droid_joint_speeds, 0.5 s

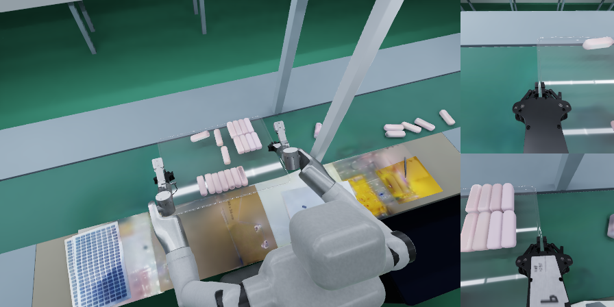R joints 34 20 -36 -79 58 42 -45, 631 -192 45, 76 -9 -64, -8 -100 6, 8. L joints -20 24 4 -76 -22 36 -5, 630 354 44, 86 -1 -51, -1 -100 0, 7. Camera -51 243 1168, 52 -16 -84, -29 -96 0

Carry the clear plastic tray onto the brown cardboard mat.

[0.00, 0.00, 0.00, 0.00, 0.00, 0.00, 0.00, 1.00, 0.00, 0.00, 0.00, 0.00, 0.00, 0.00, 0.00, 1.00]
